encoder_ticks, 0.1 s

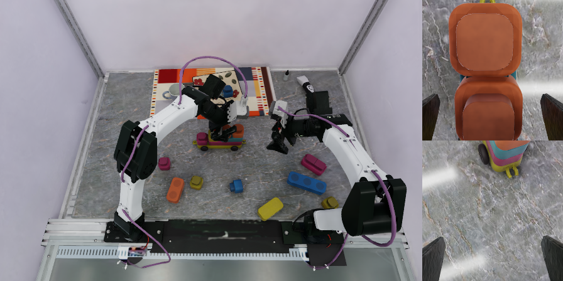R joints 5 78 59 -42 -47 -52, 289 -172 160, 26 77 -59, 95 -32 0, 74. L joints -35 118 101 -48 31 48, 349 -19 107, 0 -63 -78, -100 0 0, 75. Camera -167 8 951, 49 3 -87, 1 -100 -3
2100,2936,2722,1573,1508,1452,74,1649,3385,3193,1506,2400,2590,75

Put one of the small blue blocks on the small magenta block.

2228,2873,2597,1585,1430,1365,74,1651,3341,3194,1509,2402,2589,75
